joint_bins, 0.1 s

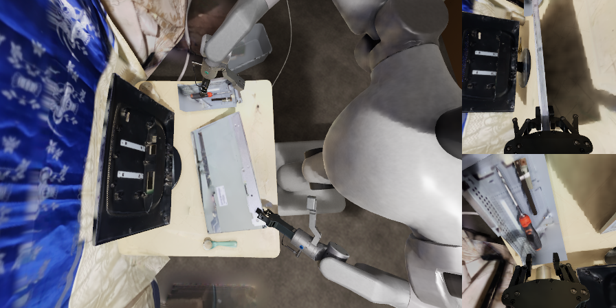R joints 93 65 -121 -96 -44 -30 43, 444 -368 124, 28 -8 -96, 19 98 -3, 36. L joints 56 40 2 -125 53 -13 -1, 252 143 131, 72 -57 -40, -52 -6 -85, 12. Camera 355 61 839, -1 -20 -98, -100 7 0

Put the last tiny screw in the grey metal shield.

128 128 128 128 128 128 128 129 126 123 133 138 137 124 136 21
